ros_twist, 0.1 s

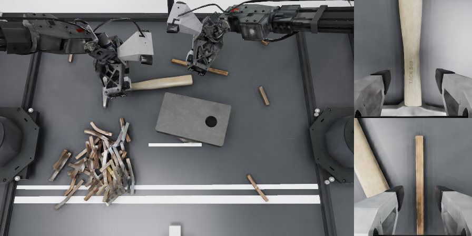R 251 -50 46, 9 34 -94, 96 -27 0, 33. L 174 131 64, 3 -19 -98, -99 -13 -1, 48. Camera -131 -13 704, 29 1 -96, 0 -100 -1

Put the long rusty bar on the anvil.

right_twist: {linear: {x: -0.006, y: -0.019, z: -0.009}, angular: {x: 0.00, y: 0.00, z: 0.00}}
right_gripper: {position: 0.032}
left_twist: {linear: {x: 0.001, y: -0.007, z: -0.022}, angular: {x: 0.00, y: 0.00, z: 0.00}}
left_gripper: {position: 0.048}
